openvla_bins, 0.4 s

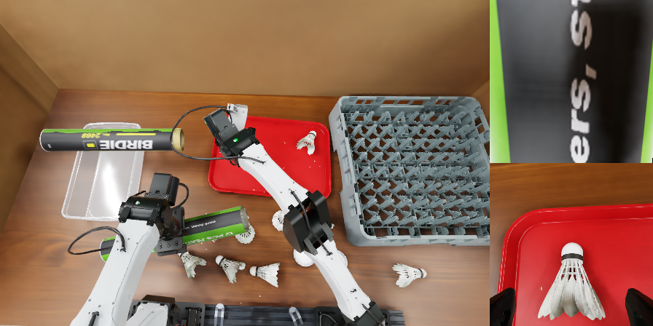R -26 -102 916, 8 -31 95, 99 14 -3, 73. L -180 195 752, 4 42 91, -16 -90 42, 67. Camera 891, 1 -41 -91

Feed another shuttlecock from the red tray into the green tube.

128 138 146 126 130 127 201 128 128 128 128 128 128 71
